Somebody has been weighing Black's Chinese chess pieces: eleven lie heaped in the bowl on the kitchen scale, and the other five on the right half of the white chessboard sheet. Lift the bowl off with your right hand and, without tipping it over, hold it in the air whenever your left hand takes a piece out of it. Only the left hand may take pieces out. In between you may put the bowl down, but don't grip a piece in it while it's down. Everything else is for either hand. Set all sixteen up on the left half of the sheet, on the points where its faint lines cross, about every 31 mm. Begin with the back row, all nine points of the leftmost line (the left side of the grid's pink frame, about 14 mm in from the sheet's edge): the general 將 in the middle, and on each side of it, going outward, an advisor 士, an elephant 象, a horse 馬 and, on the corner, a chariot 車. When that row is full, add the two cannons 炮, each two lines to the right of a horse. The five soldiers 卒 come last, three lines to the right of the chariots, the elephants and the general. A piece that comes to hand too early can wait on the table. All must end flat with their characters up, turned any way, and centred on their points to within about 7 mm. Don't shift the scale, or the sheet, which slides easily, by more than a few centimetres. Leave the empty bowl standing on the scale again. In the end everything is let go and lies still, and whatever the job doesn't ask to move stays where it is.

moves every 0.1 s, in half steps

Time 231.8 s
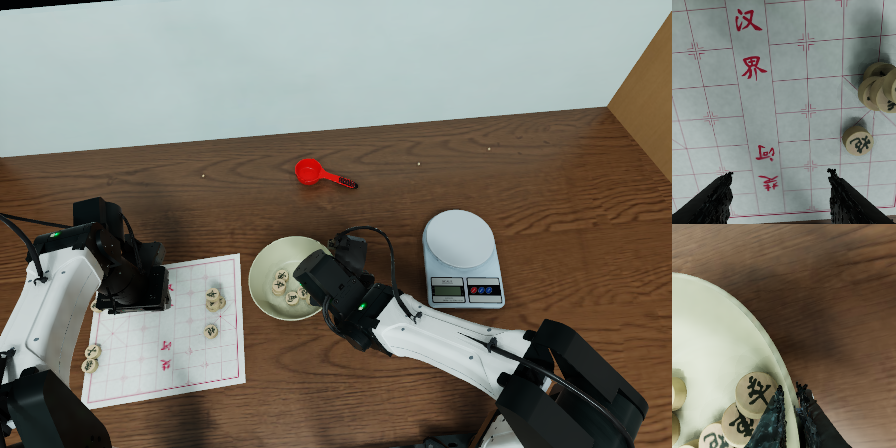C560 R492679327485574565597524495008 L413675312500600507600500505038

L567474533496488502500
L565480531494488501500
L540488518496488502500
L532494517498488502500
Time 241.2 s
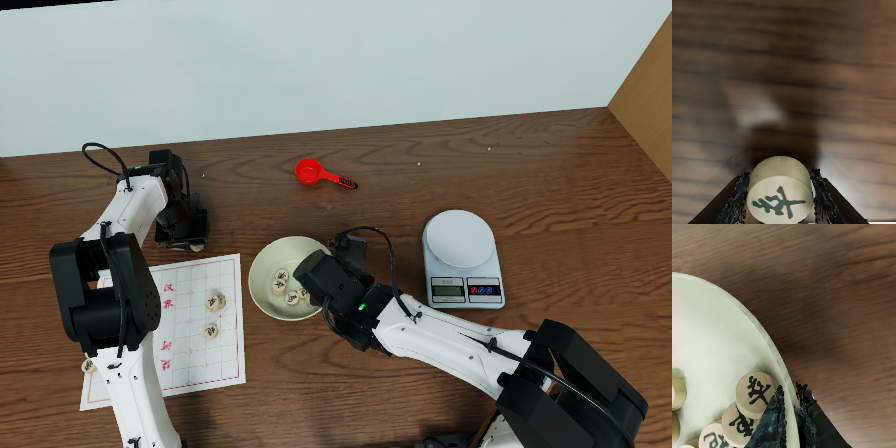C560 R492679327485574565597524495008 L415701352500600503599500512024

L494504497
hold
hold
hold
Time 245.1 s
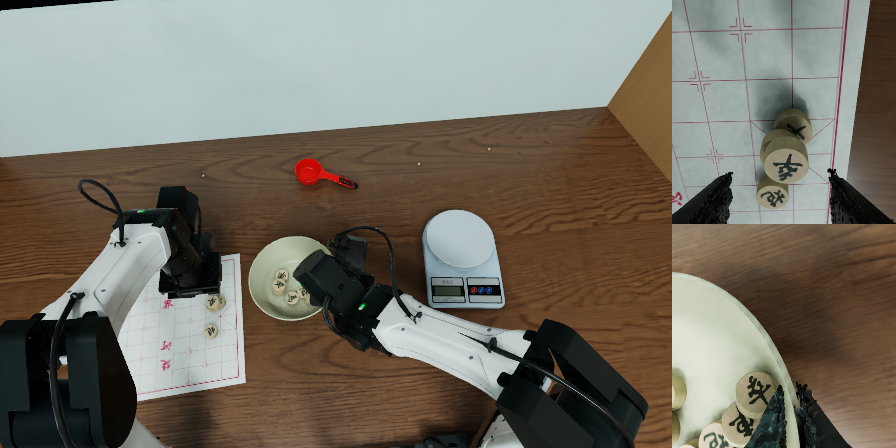C560 R492679327485574565597524495008 L430686320500600501599500511038

L508488501
L508486501
L508486501
L508486501
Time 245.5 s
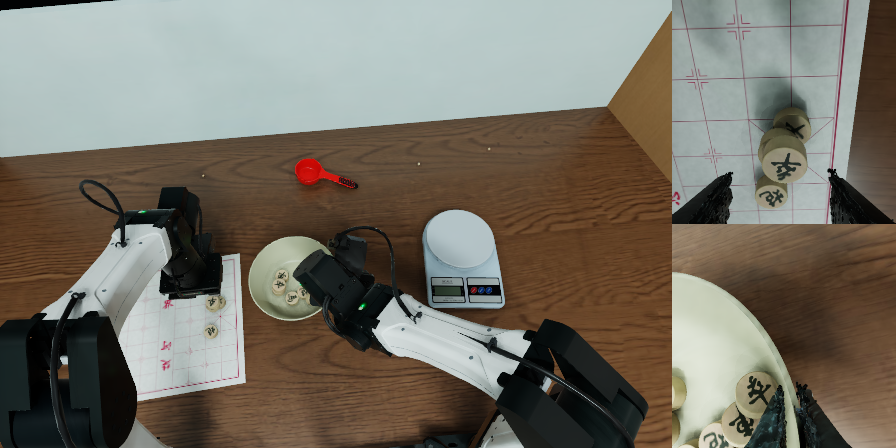C560 R492679327485574565597524495008 L430686320500600500599500511038

L506484503
L504486502
L502490502
L500496500
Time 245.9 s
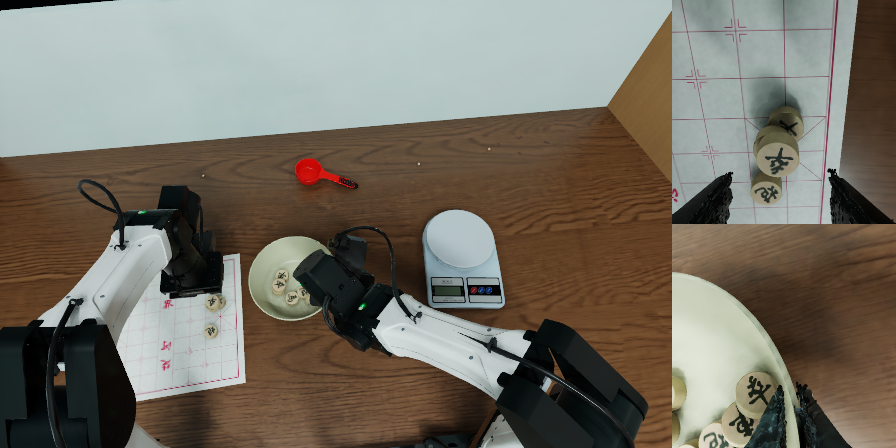C560 R492679327485574565597524495008 L431684320500600503599500511038

hold
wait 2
L499514488
L498526480
L498526476
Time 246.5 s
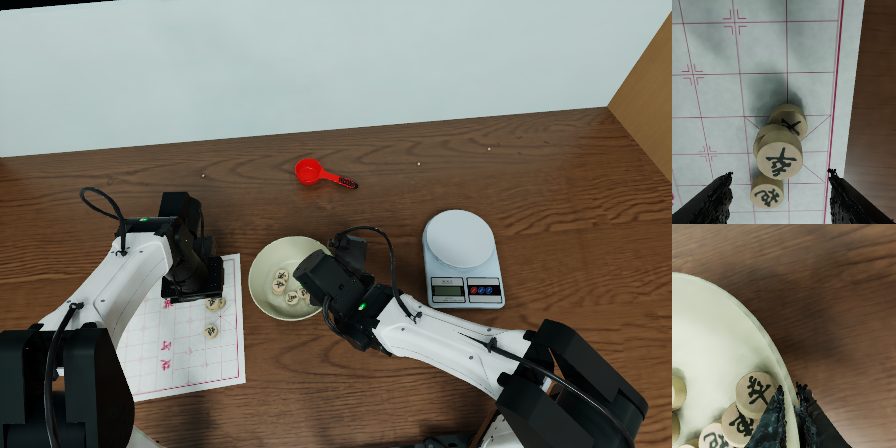C560 R492679327485574565597524495008 L431687318500600503599500512038

L500524484
L499522494
L498522498
L498520498
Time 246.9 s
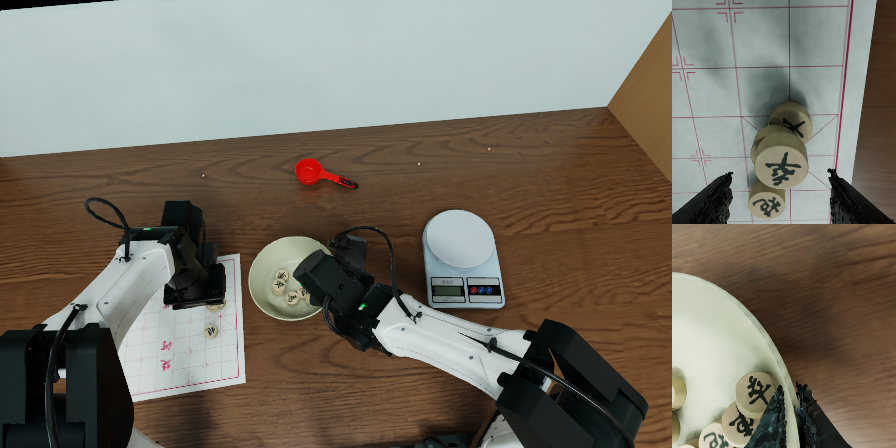C560 R492679327485574565597524495008 L431690317500600504599500512038

L498520498
L498522498
L498524498494500499500
L498528496492500499500
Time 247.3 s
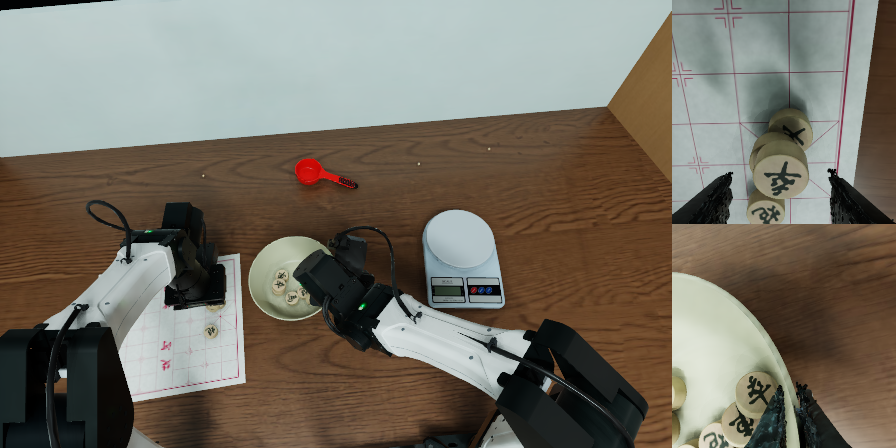C560 R492679327485574565597524495008 L431691318500600505599500511038

L498530496492500499500
L499530494492500499500
L499526492492500499500
L499522492492500499500
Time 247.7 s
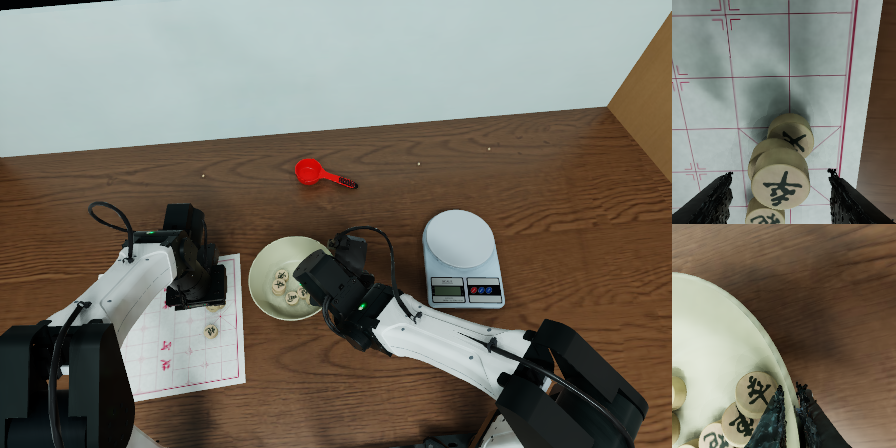C560 R492679327485574565597524495008 L431692318500600505599500511038

L499520494492500499500
L499520494492500499500
L498516496494500499500
L500508498
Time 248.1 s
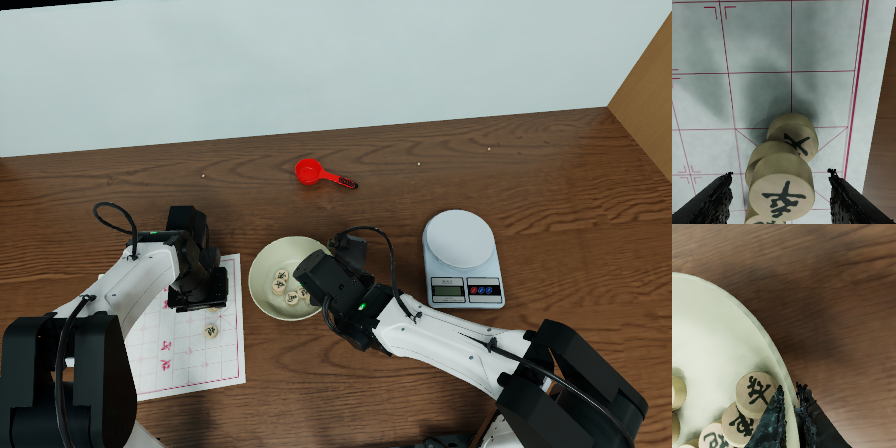C560 R492679327485574565597524495008 L431694317500600502599500512038

hold
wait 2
L500500500500502500495
L500500500500502500495
L500500500500500500495
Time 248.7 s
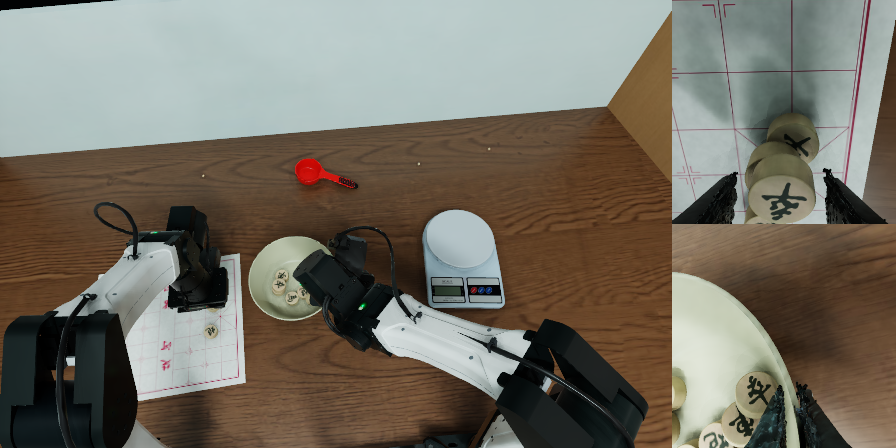C560 R492679327485574565597524495008 L431695317500600502599500512034

L500500500500500500495
L500500500500500500495
L500500500500500500495
L500500500500500500495
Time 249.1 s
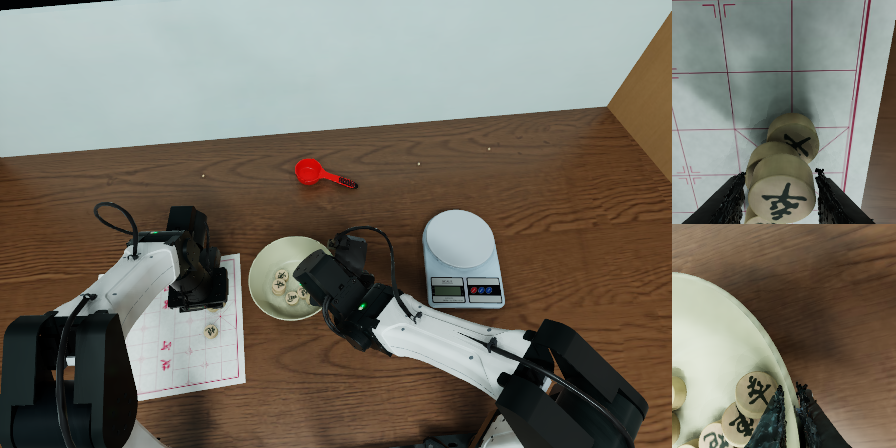C560 R492679327485574565597524495008 L431695317500600502599500512028

L500500500500500500495
L500500500500500500495
L500500500500500500495
L500500500500500500495
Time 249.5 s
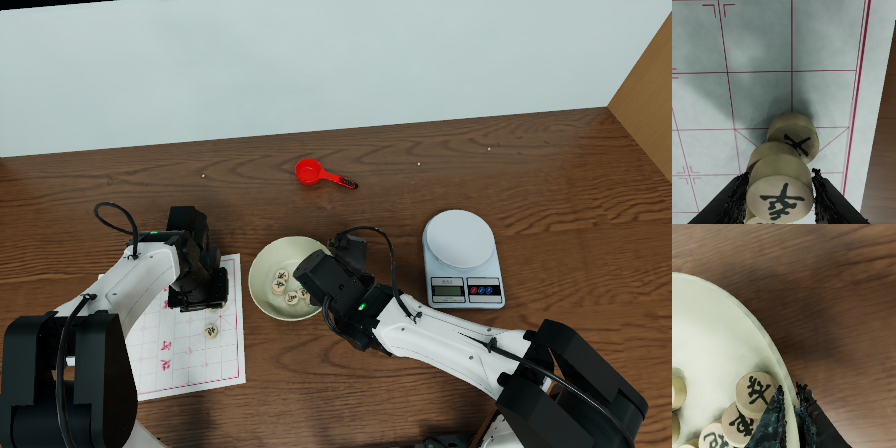C560 R492679327485574565597524495008 L431695317500600502599500512025

L499480506508500501508
L501462512514500499500
L500442518522500500500
L500426522528500501500
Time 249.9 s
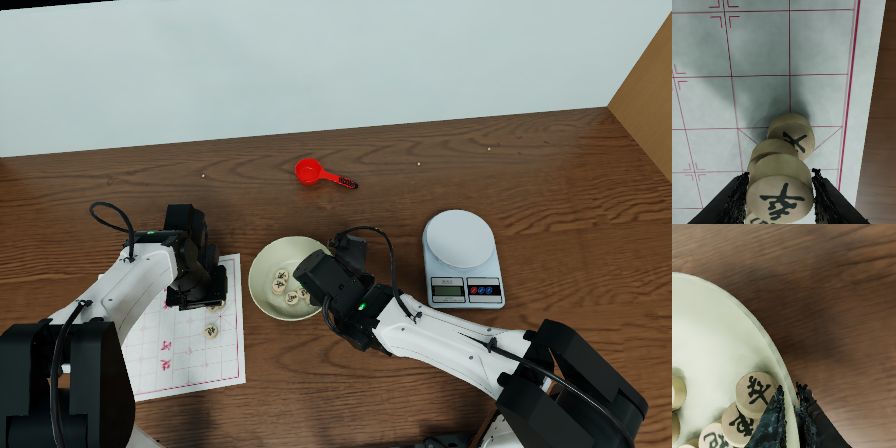C560 R492679327485574565597524495008 L431691318500600507599500511025

L510424505522500500500
L518430486512498499500
L532456459502496500500
L546478446498494500500
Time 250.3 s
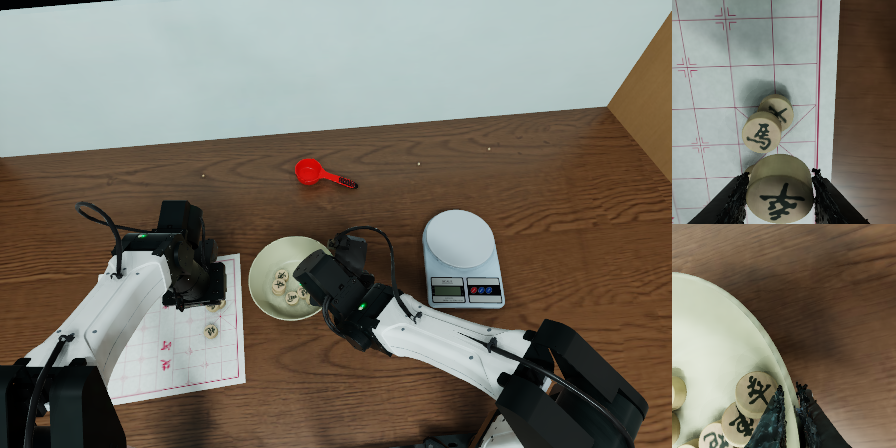C560 R492679327485574565597524495008 L435683316500599512599499510025

L549494433496492500500
L546502426494488499500
L544502426494486499500
L543502428494486501500
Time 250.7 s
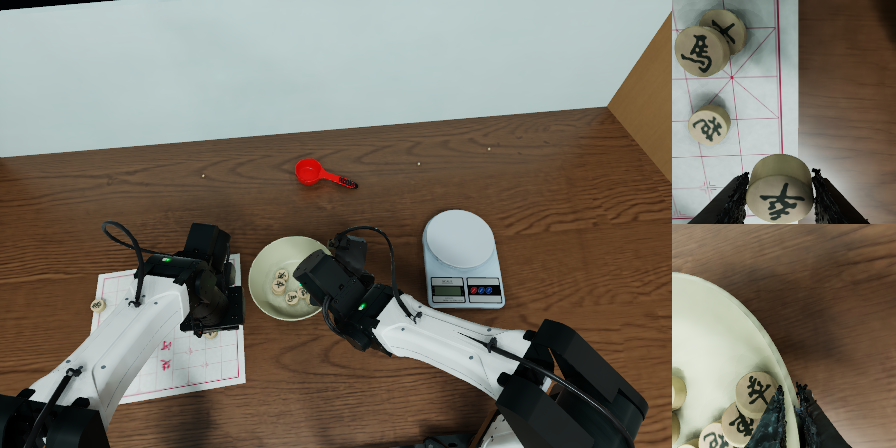C560 R492679327485574565597524495008 L443685304501600506599499511025

L543502428494486501500
L543504428494484501500
L543504428494484501500
L539516436494484499500
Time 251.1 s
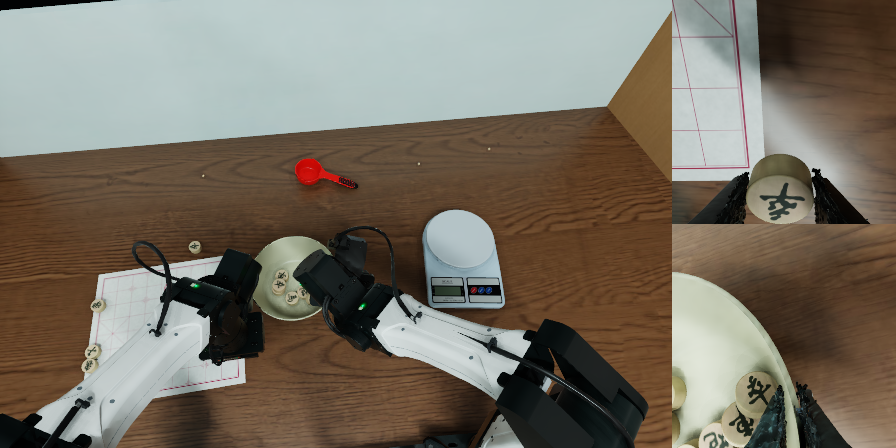C560 R492679327485574565597524495008 L452688292500600500599500513025

L531524447496484500500
L522524460496486500500
L514524479500488498500
L507526493502490498500
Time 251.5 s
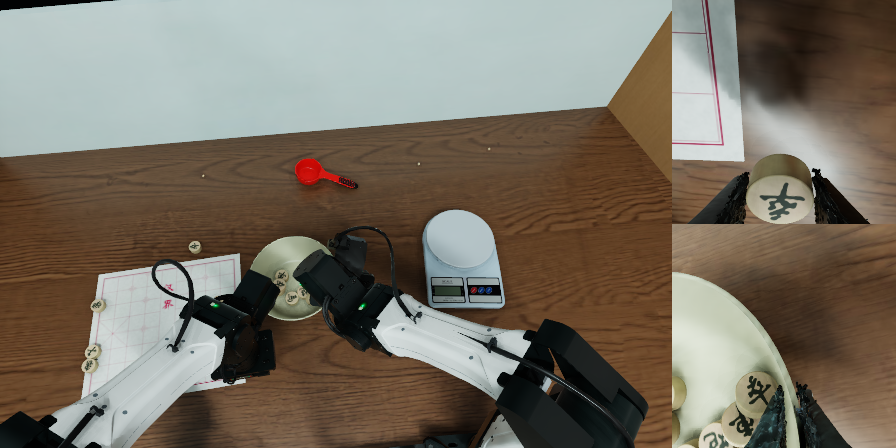C560 R492679327485574565597524495008 L455693286499600498599501517025

L503528494500492498500
L501526492
L501522492
L501518494
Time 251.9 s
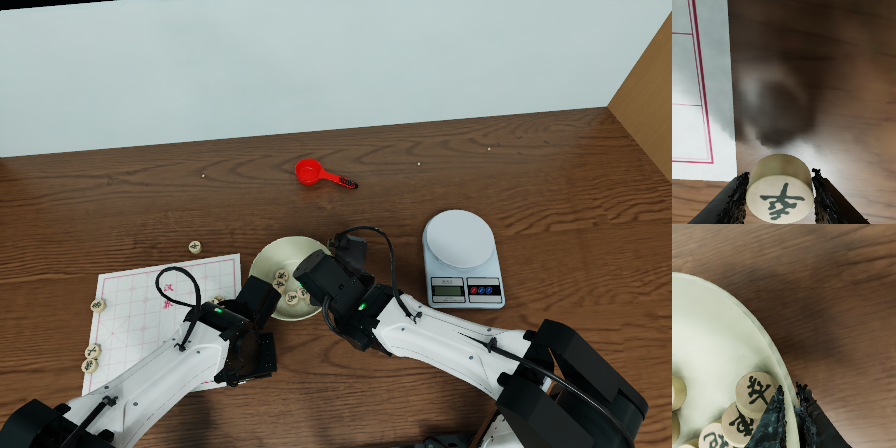C560 R492679327485574565597524495008 L455697286499600499598501519025

L501518494
L501514494
L501512494
L502514496
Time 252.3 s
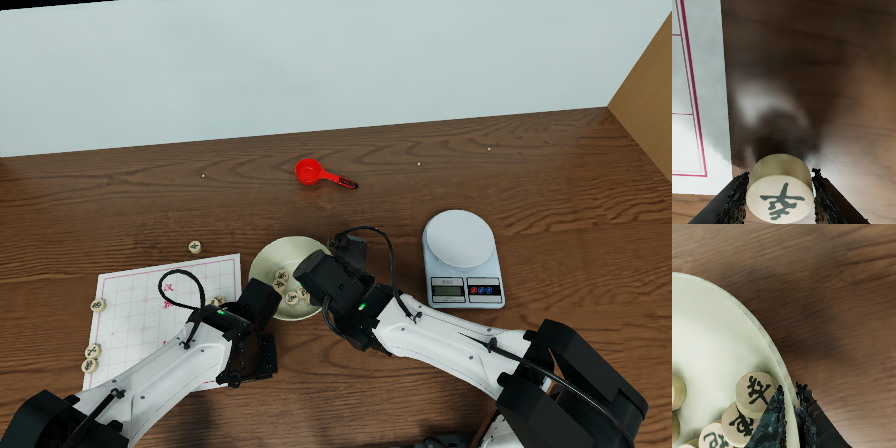C560 R492679327485574565597524495008 L455700286499600499598501519025

L500510496
L501506494
L501502494
L502500496
L502500496
L502500496
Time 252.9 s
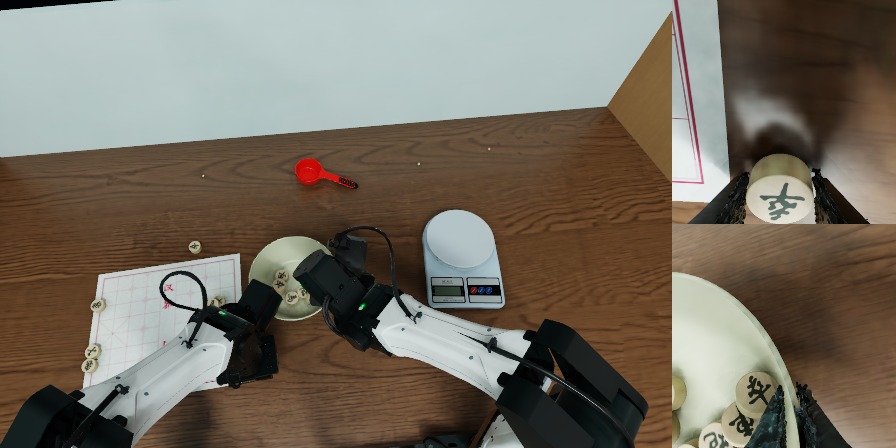C560 R492679327485574565597524495008 L455701286499600498598501519025

L502500496
hold
hold
hold
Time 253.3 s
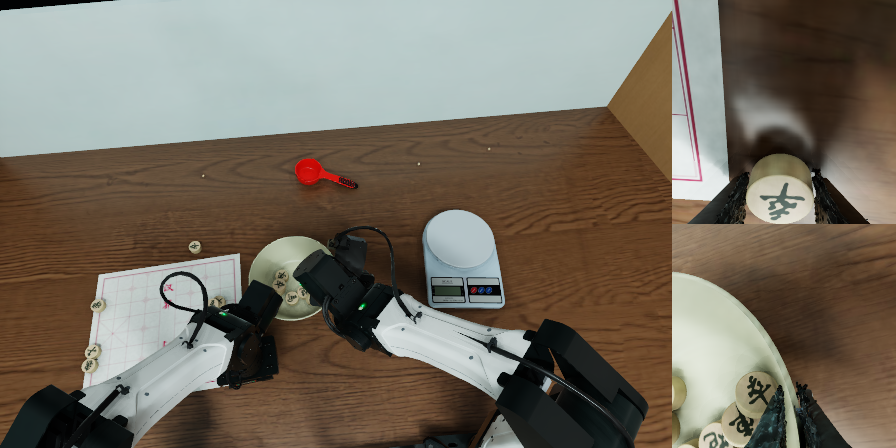C560 R492679327485574565597524495008 L455701285499600498598501520025

hold
L500498500502502500515
L500498500502502500515
L500498502502500500508
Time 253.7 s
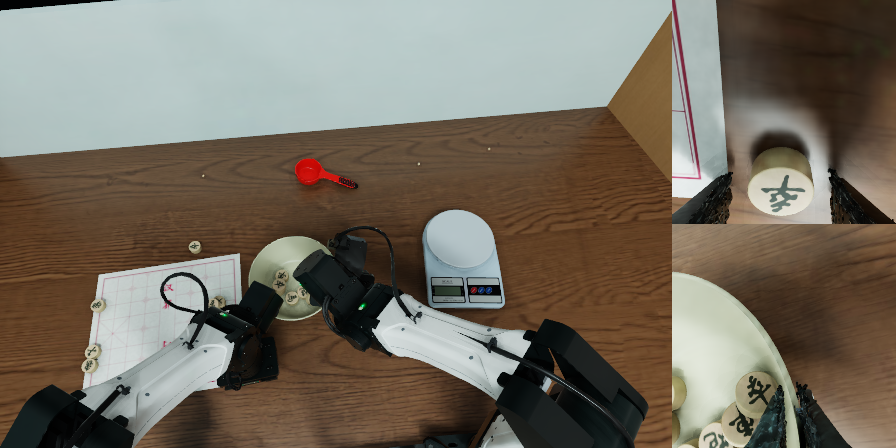C560 R492679327485574565597524495008 L455701285499600498598501520039

L500498504
L500498504
L500496504
L501480506511500495500
L505462513521500490500
L507450515527500487500
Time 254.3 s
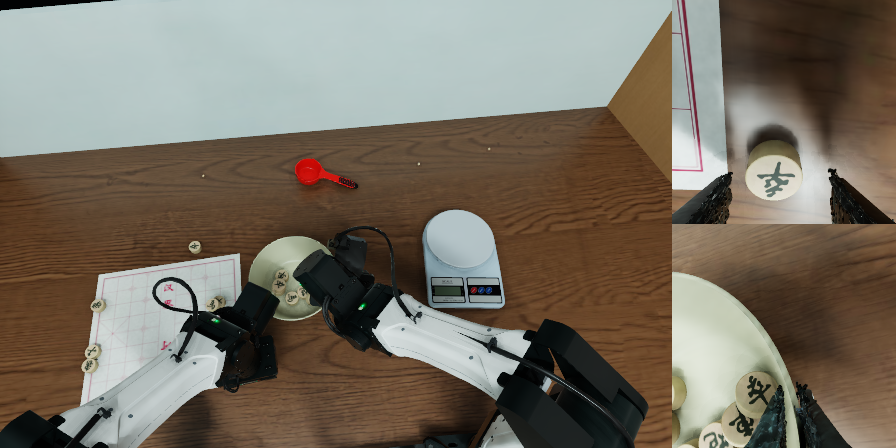C560 R492679327485574565597524495008 L456697286503600506598496520039

L506446517527500487500
L498444516517500492500
L490442517508502497500
L476450540500504502500
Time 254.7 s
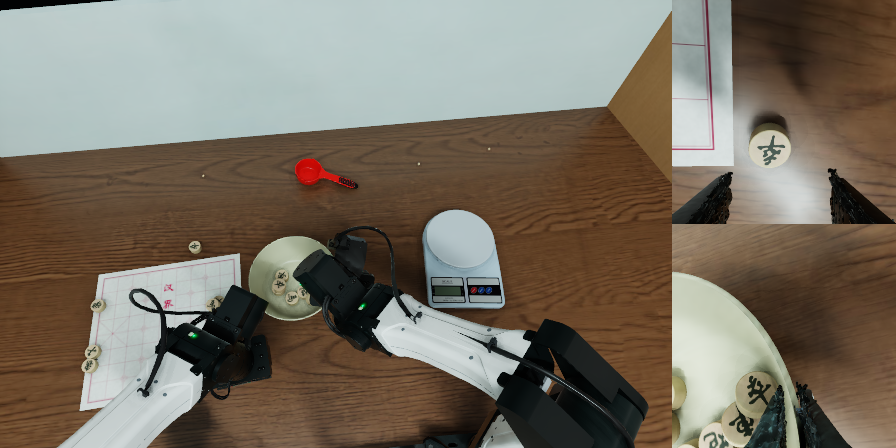C560 R492679327485574565597524495008 L455689287507599514598490520039

L465452573500506502500
L462462577498510504500
L457474570493514505500
L457474572491514505500
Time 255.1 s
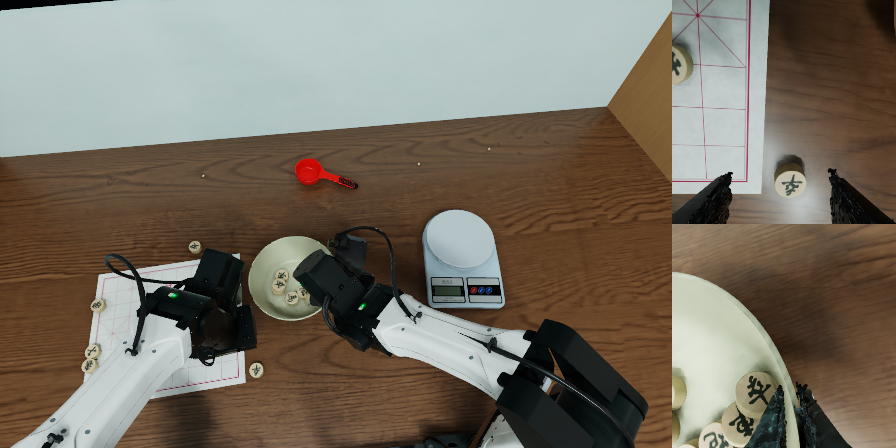C560 R492679327485574565597524495008 L448683298504599512598493520039

L454472576494514503500
L454472578494516503500
L452472578493516505500
L452476576493514505500
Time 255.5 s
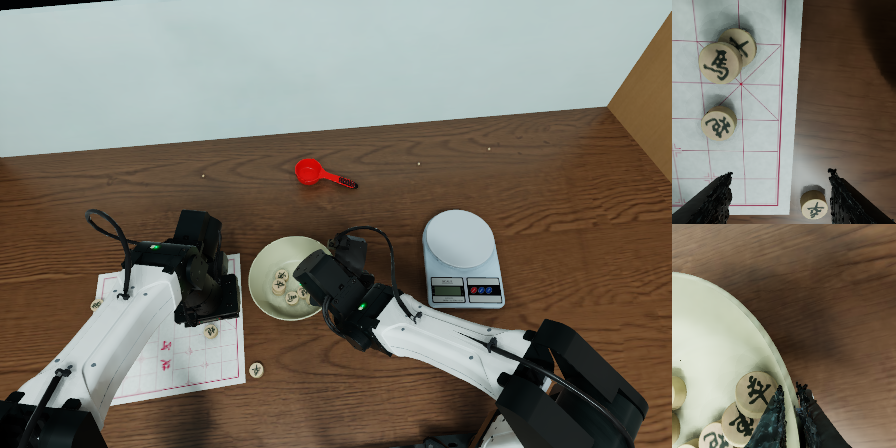C560 R492679327485574565597524495008 L441679309502600507599497517039

L455486568493512505500
L458494558495512506500
L463500549496510504500
L468500539496508504500
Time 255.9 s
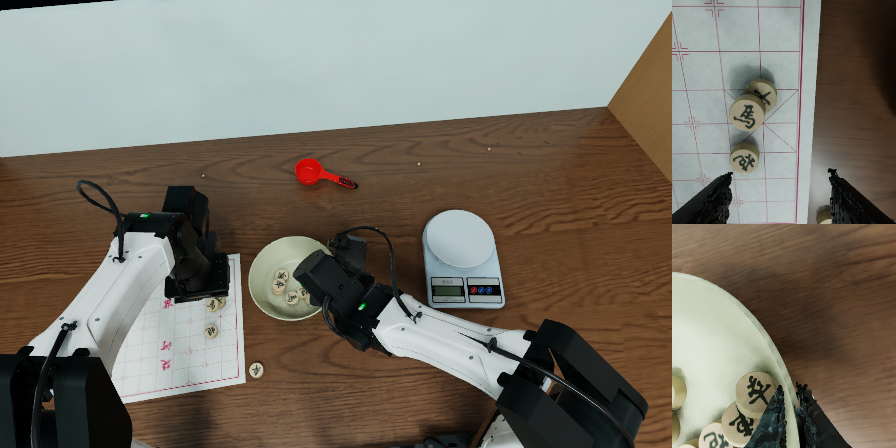C560 R492679327485574565597524495008 L436679317502600504599498513039

L475508528496506504500
L482514518498504504500
L484518515
L485520513
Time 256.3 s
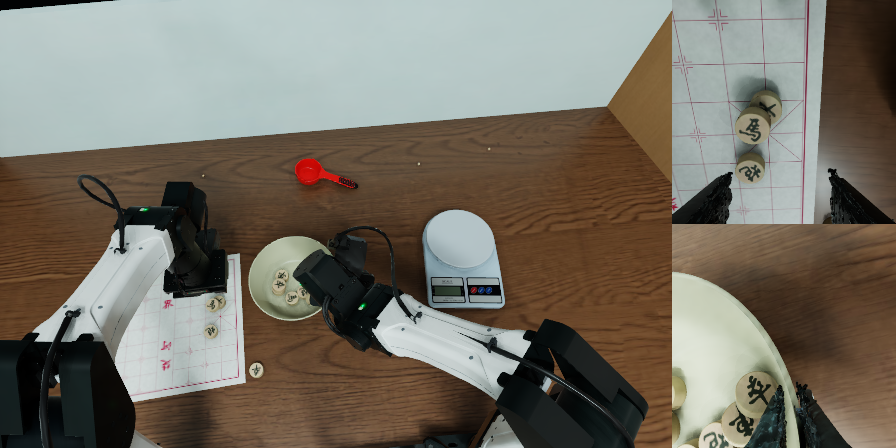C560 R492679327485574565597524495008 L435680319502600504599498512039

L485526509
L486528503
L484530496494502503500
L484526496494502503500
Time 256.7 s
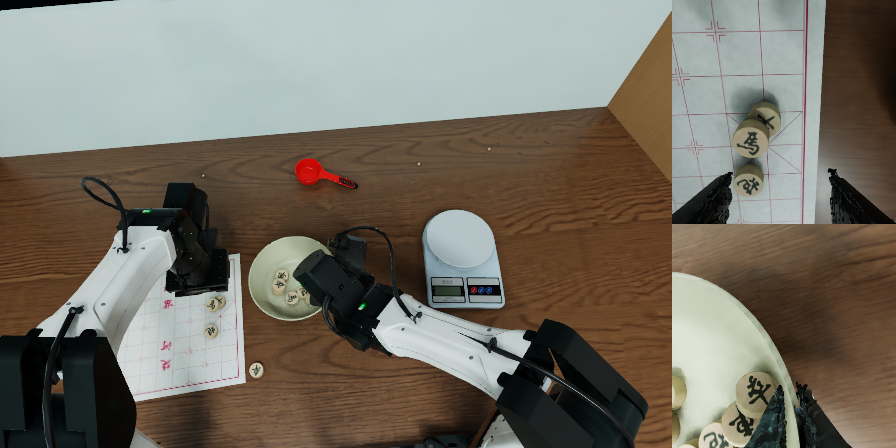C560 R492679327485574565597524495008 L435682320502600505599498511039

L484522496494502503500
L484518496494500503500
L484518496494500503500
L484518496494500503500
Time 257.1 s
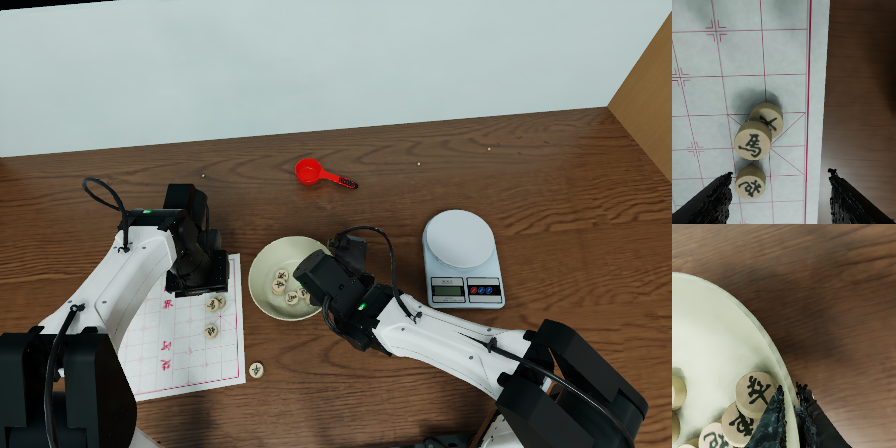C560 R492679327485574565597524495008 L434682320501600504599498511039

L488514497496500504500
L494508499
L496502500
hold
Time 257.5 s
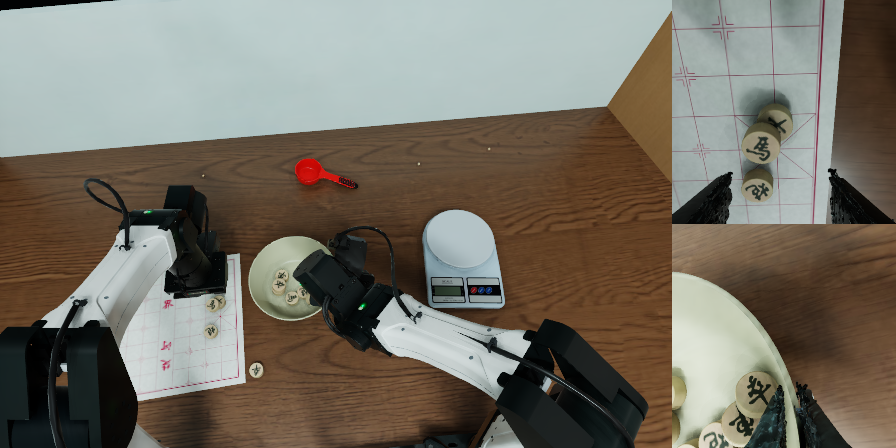C560 R492679327485574565597524495008 L433684320500600503599500511039

hold
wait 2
L491516489
L482530476
L483536472
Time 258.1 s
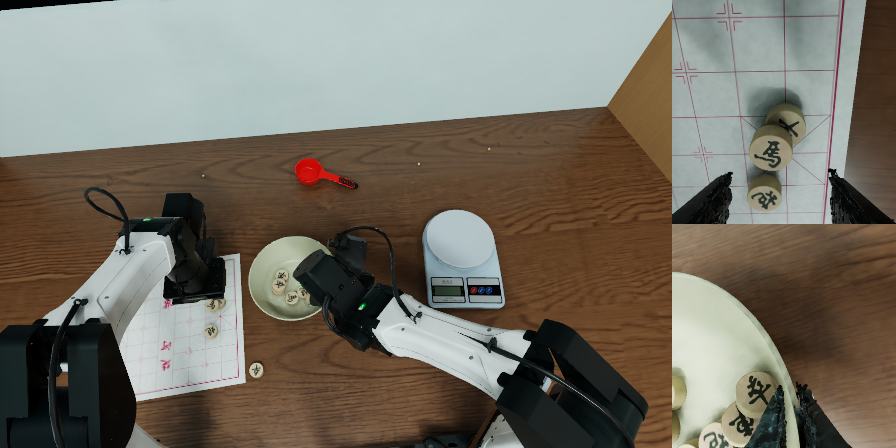C560 R492679327485574565597524495008 L431689318500600501599500512039

L490528481
L497518494
L500514498
L500512500
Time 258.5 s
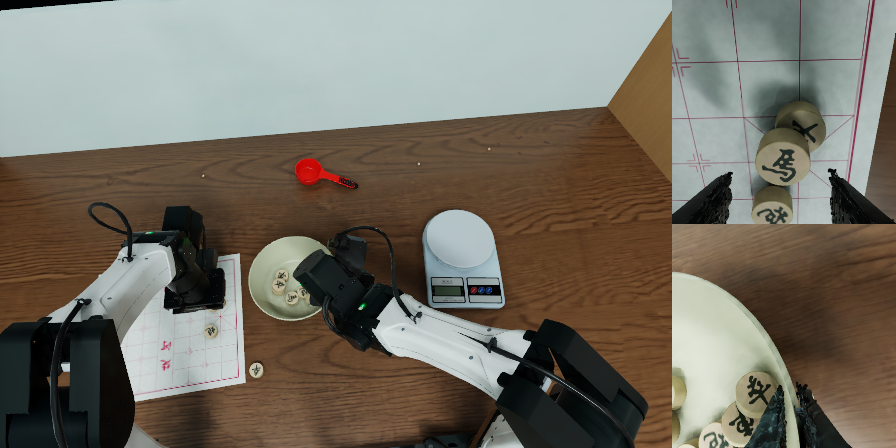C560 R492679327485574565597524495008 L430693316500600502599500511039

L500512502
L500512500
L500514500
L502514500
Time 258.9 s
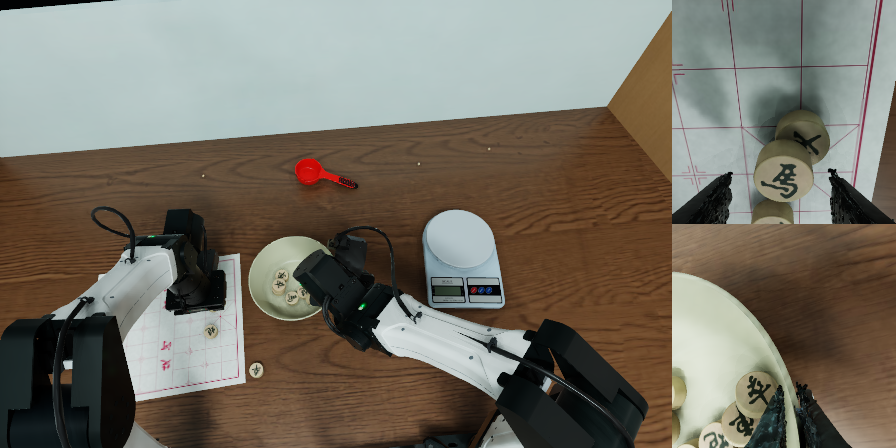C560 R492679327485574565597524495008 L430696316500600503599500511039

L502514500
L502514500
L502514500
L502508500
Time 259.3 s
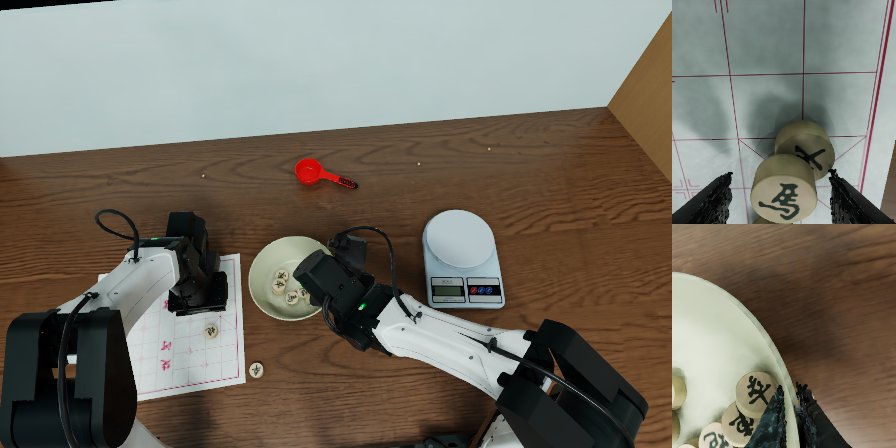C560 R492679327485574565597524495008 L430698317500600503599500511039

L502504498
hold
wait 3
L502498500500500500495
L502498500500500498495
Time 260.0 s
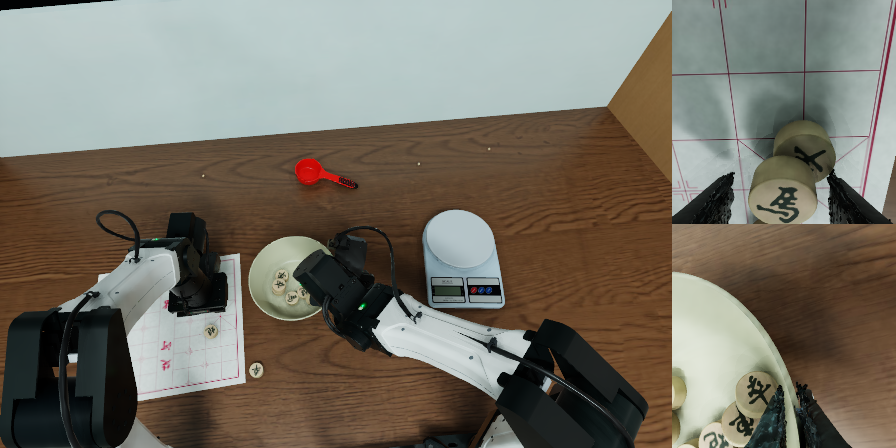C560 R492679327485574565597524495008 L430698316500600502599500511036

L502498502500500500495
L502498502500500500495
L502498502500500500495
L502498502500500500495
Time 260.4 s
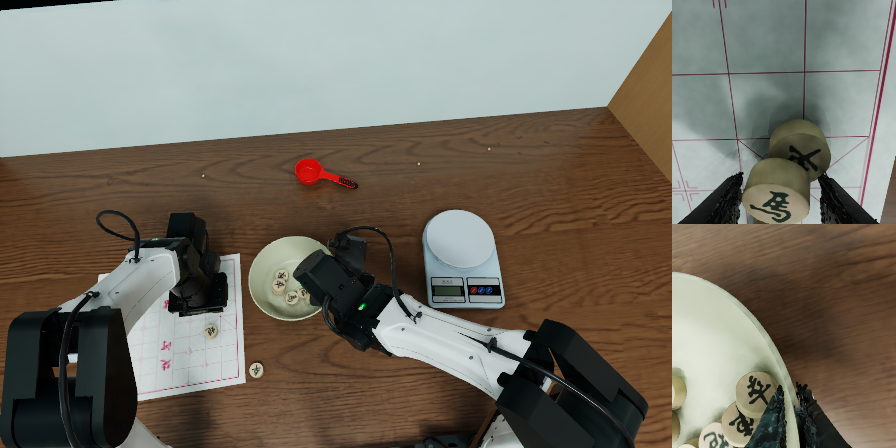C560 R492679327485574565597524495008 L430698316500600502599500511029

L502498502500500498495
L502498502500500500495
L502500502500500500495
L500500502500500500495
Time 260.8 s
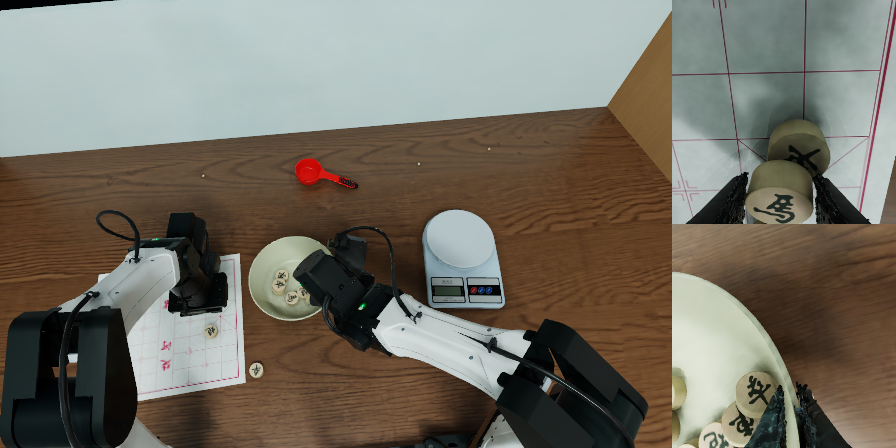C560 R492679327485574565597524495008 L430698316500600502599500511025

L502500502500500500495
L501480508506502499508
L501462514514500499500
L500444522522500500500
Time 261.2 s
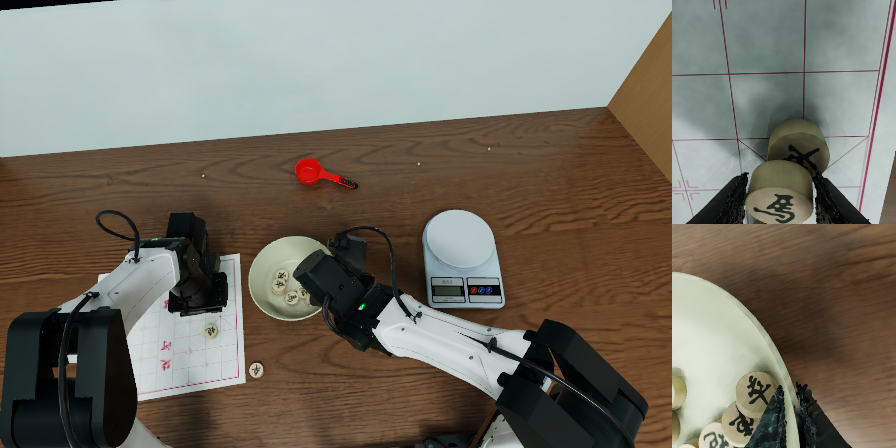C560 R492679327485574565597524495008 L430697317500600504599500511025

L499426526528500501500
L489420513522500500500
L478422498514500499500
L454444481508500501500
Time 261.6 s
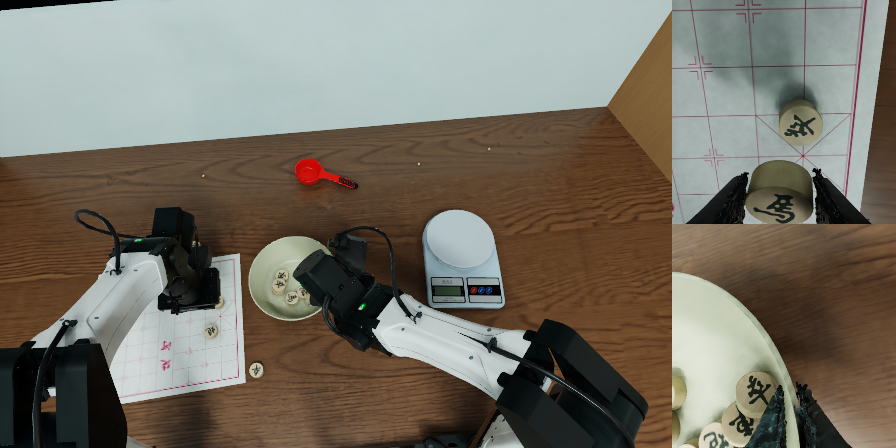C560 R492679327485574565597524495008 L428689316499600510599500512025

L436460477508502501500
L433476467506504499500
L436488453500506498500
L439496444498508498500
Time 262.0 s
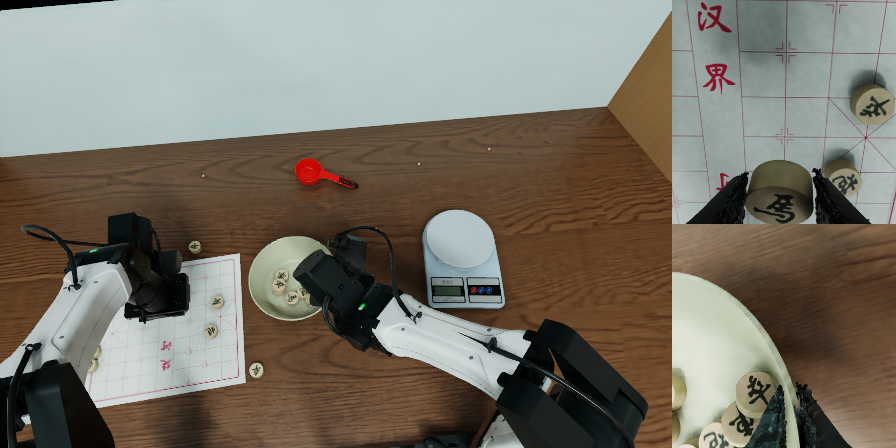C560 R492679327485574565597524495008 L416686311498599510599500515025

L439498444498510498500
L439496444498510498500
L439496444498510498500
L441498444498510498500
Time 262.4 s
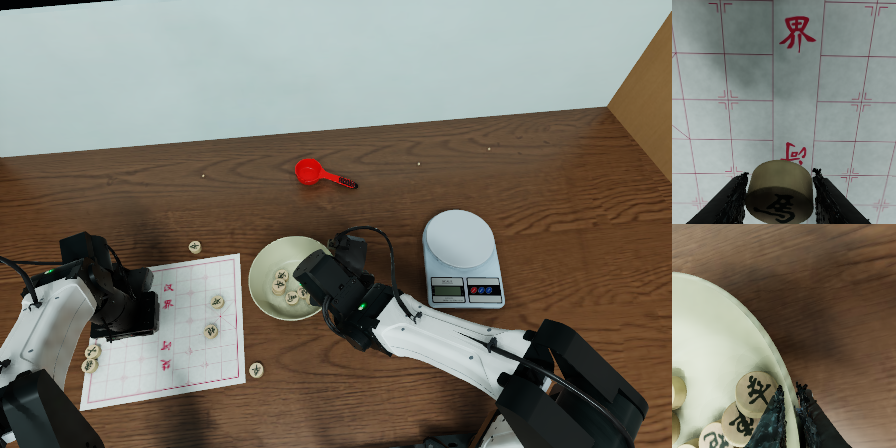C560 R492679327485574565597524495008 L403686303499600507599500515025

L441498444498510498500
L441498444496510498500
L441498446496510498500
L439500448498510498500
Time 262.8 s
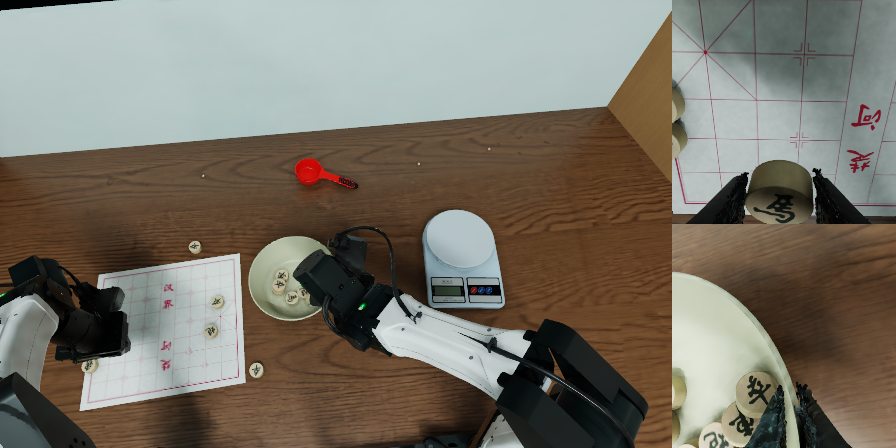C560 R492679327485574565597524495008 L394687294499600504599500515025

L437502449498510498500
L437502451496512498500
L440504458496512500500
L443504468498512502500
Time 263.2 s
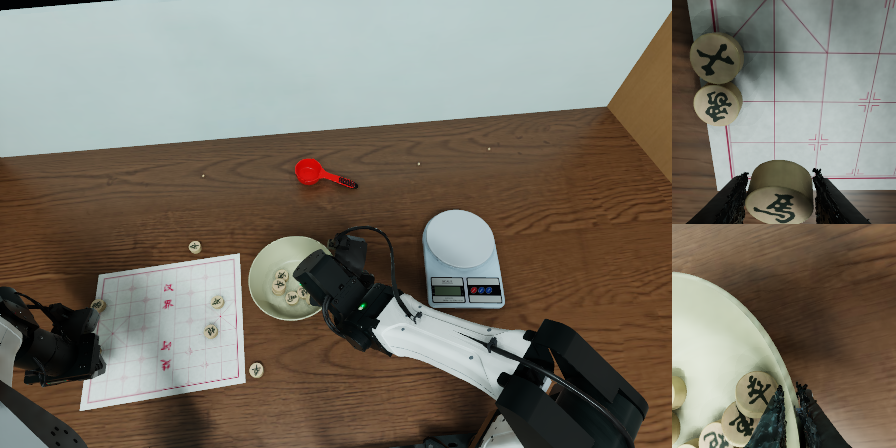C560 R492679327485574565597524495008 L384688285502600501599498515025

L450504475500510502500
L456502481500508504500
L469498491502506504500
L476502498502506504500
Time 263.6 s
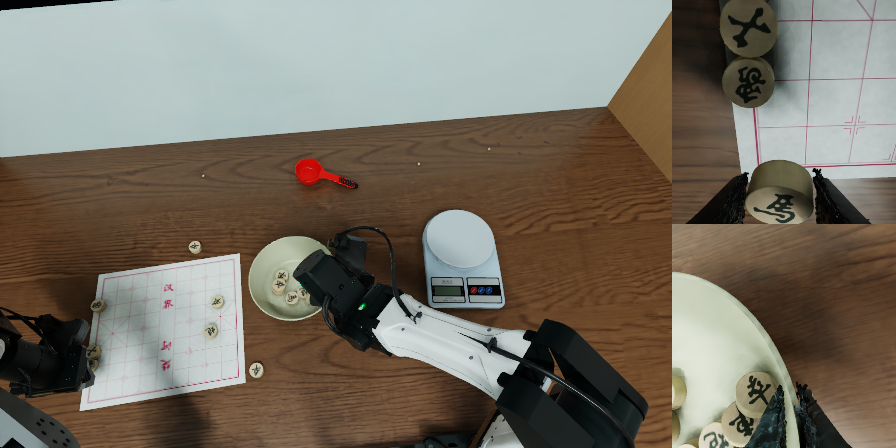C560 R492679327485574565597524495008 L379691281504600498599497512025

L482508502504504504500
L484512502504502504500
L488514501
L494516495
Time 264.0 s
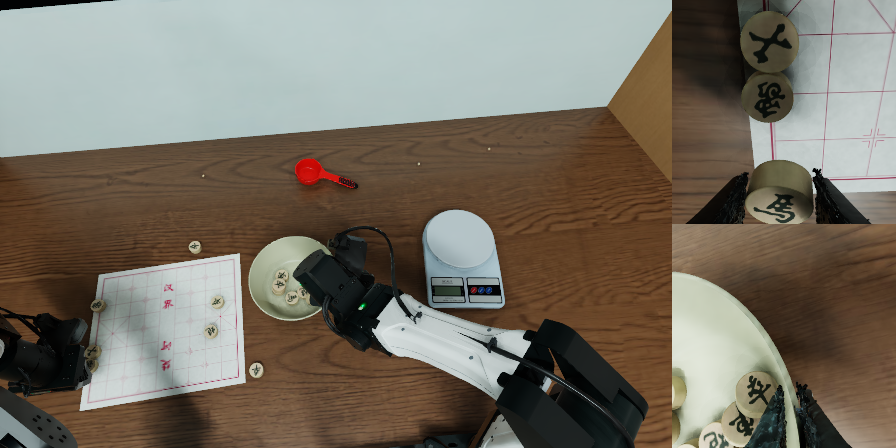C560 R492679327485574565597524495008 L377692282501600500599499511025

L499520492
L501522490
L503518490
L505512490
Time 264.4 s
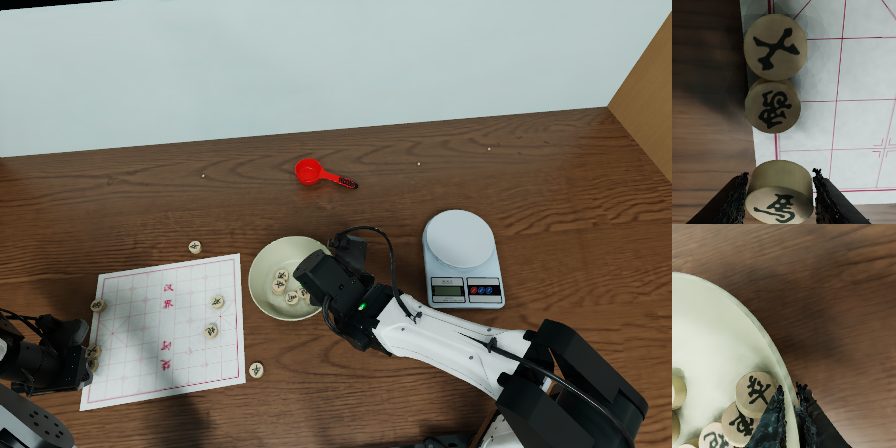C560 R492679327485574565597524495008 L376694282501600500599499511025

L503508490
L503508490
L503506490
L503506490
L503504494
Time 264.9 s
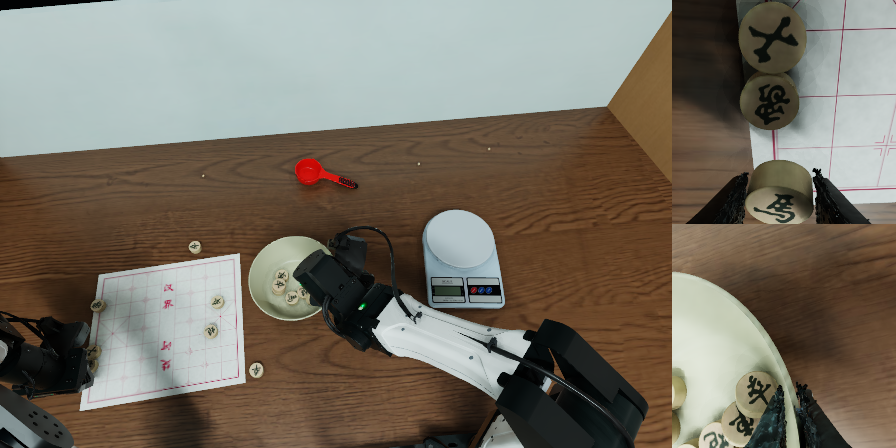C560 R492679327485574565597524495008 L376695281502600500599498511025

hold
hold
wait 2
L498506498498500500500
L498514496496500498500
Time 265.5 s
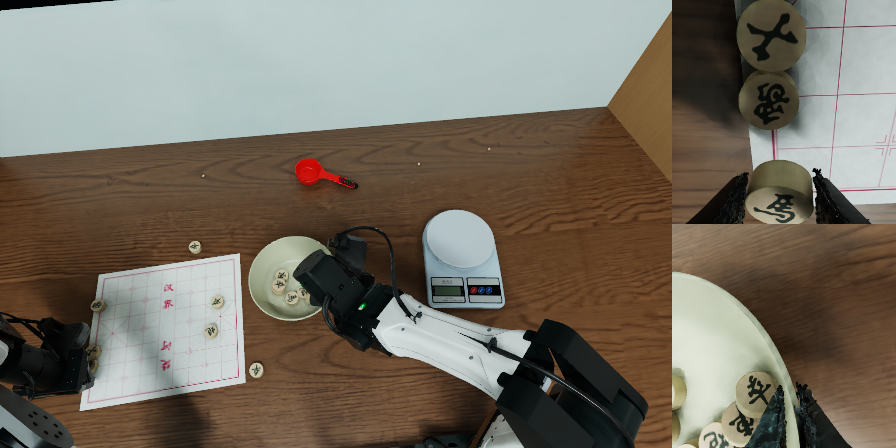C560 R492679327485574565597524495008 L376695281502600500599498511025

L498514496
L500516496
L498516498496500498500
L500518496
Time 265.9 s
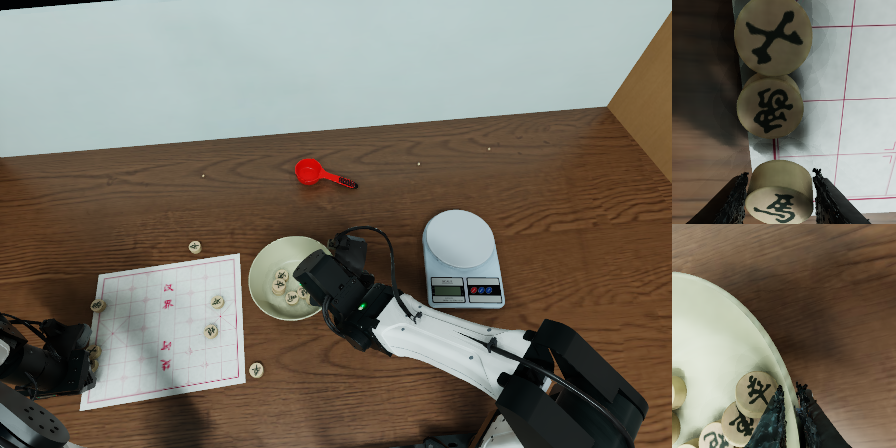C560 R492679327485574565597524495008 L376698281503600499599497511025

L500518496496500496500
L500516498
L500518498496500496500
L500512498
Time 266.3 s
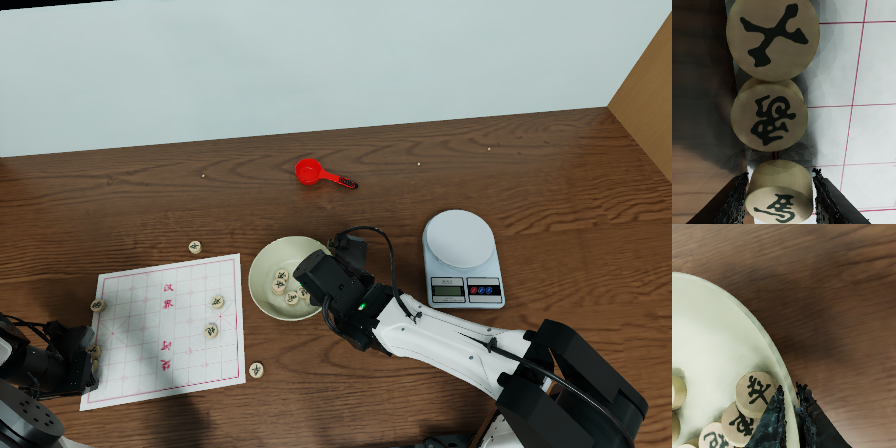C560 R492679327485574565597524495008 L376700280505600498599496511025

L500508498
hold
hold
L498502500498500500514
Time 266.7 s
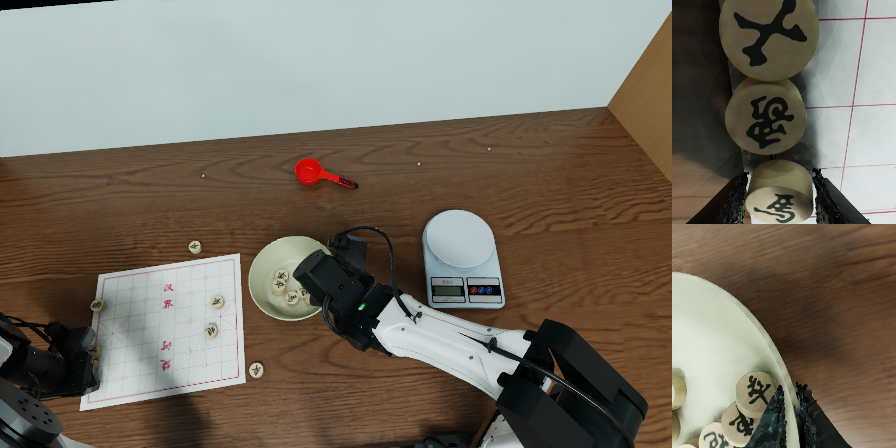C560 R492679327485574565597524495008 L376701280505600497599495511028

L498502500498500500514
L498502502500500500508
L498500502
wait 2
L493480505505500507500
L489460509509500513500
